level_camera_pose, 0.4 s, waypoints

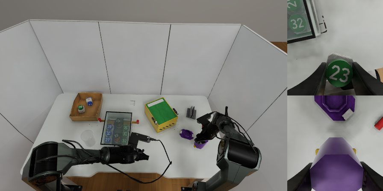R 348 808 374, -5 100 5, 89 2 46, 57. L -38 787 287, 7 93 36, 97 3 -26, 33. Camera 923, 1 76 65, 100 -2 0
R587702344495600505589502546057 L491697322507593536597503474033

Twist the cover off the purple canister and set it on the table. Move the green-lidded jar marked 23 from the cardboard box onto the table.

R592707335496600507588500547016 L502707320511593535594501467000
